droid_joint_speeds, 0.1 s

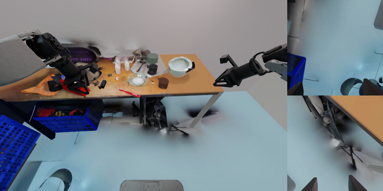R joints -112 -81 111 113 -72 -55 25, 553 -321 248, 37 38 -85, 72 -69 0, 30. L joints 102 77 -97 -111 17 49 82, 509 335 256, 6 -19 -98, -96 -26 -1, 59. Torso joints -457. Base. Head 0 49. Camera 157 58 598, 66 0 -75, 0 -100 0

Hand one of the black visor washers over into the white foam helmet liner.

[0.00, 0.00, 0.00, 0.00, 0.00, 0.00, 0.00, 0.68, 0.00, 0.00, 0.00, 0.00, 0.00, 0.00, 0.00, 0.35, 0.000, 0.048, 0.007, 0.00, 0.00, 0.00]
